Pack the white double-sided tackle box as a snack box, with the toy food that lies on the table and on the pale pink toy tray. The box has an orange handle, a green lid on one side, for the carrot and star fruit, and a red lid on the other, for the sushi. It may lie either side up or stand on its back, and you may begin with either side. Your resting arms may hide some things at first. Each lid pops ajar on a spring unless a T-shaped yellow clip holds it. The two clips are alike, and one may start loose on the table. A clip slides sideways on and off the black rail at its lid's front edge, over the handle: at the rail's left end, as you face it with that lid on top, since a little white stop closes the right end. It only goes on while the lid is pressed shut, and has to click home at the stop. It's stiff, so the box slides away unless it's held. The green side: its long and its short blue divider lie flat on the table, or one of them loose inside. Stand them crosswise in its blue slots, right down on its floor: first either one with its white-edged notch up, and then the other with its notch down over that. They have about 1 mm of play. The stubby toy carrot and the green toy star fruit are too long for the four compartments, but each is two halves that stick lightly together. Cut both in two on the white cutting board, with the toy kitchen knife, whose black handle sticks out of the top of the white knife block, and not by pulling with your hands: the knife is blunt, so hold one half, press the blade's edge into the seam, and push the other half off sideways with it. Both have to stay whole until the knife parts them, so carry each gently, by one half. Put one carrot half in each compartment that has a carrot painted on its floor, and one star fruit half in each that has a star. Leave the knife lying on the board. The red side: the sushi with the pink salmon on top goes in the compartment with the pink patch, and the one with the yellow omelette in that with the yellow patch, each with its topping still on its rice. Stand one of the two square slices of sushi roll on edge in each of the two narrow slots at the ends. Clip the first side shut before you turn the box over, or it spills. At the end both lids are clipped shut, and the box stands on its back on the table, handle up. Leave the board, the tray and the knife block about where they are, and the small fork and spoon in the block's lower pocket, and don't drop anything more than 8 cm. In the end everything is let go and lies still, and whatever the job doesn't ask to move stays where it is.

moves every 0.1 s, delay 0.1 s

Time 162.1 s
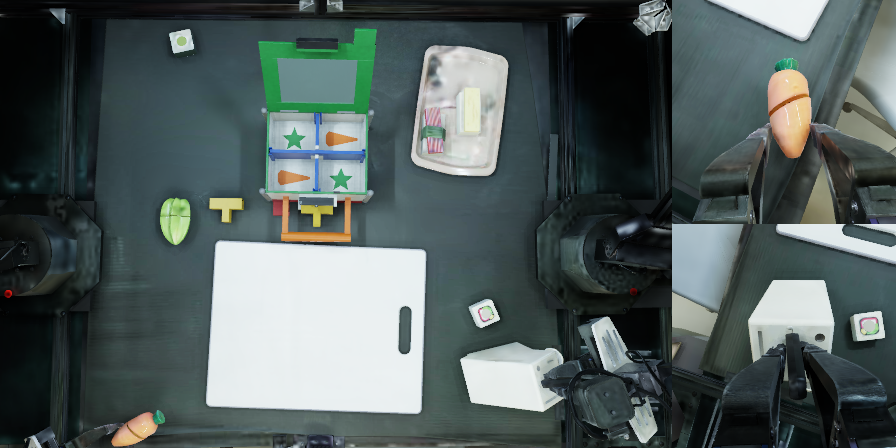C587 R582681200447581474471511595010 L422701179564570532544501410028

hold
hold
hold
R504493502 L516500511
R509486504 L533501521501501501490
R516474507 L549501532501501502490
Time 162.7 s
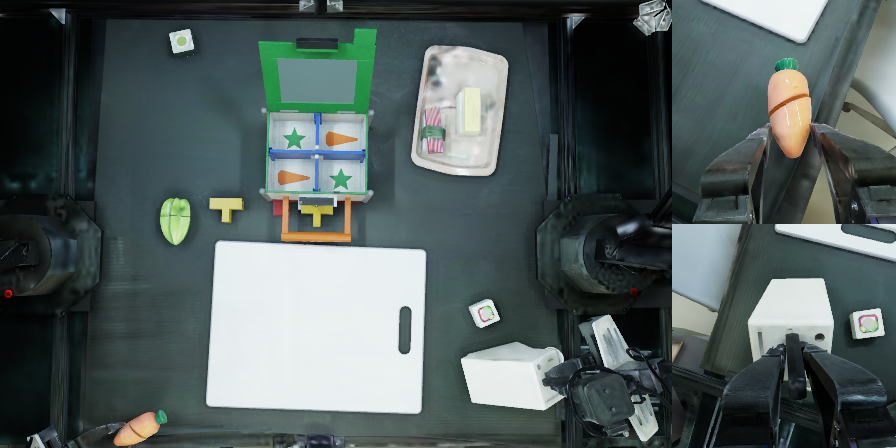C587 R582681201448581474472512595010 L425701180564570531543501410028

R521463506 L555502538501501502490
R526455509 L556501540
R528450510 L556501539500500502490
R520441510483498498491 L555502539
R509434508468497495491 L555502539
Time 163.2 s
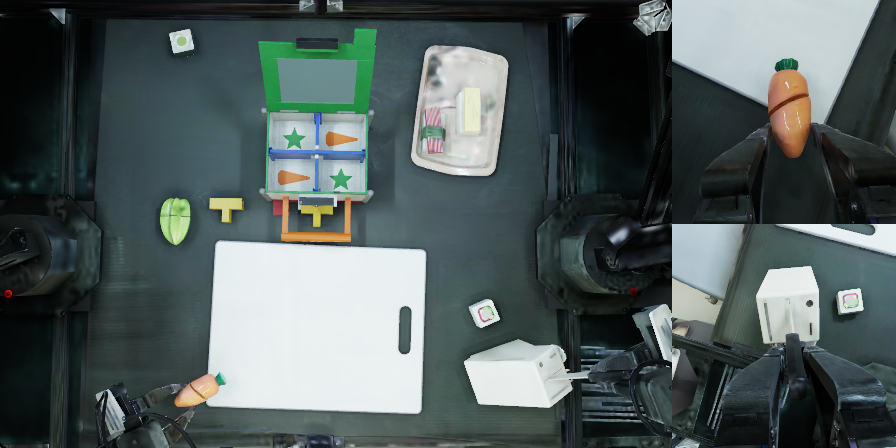C587 R593666205449581473471513595010 L449701195562572531543502410028

R499425508457495491491 L554502538
R494419508452494488491 L555502538
R482424510460504492491 L553503537501502500490
R474432509469512495491 L553504534500503499490
R460446511483529502491 L538513522
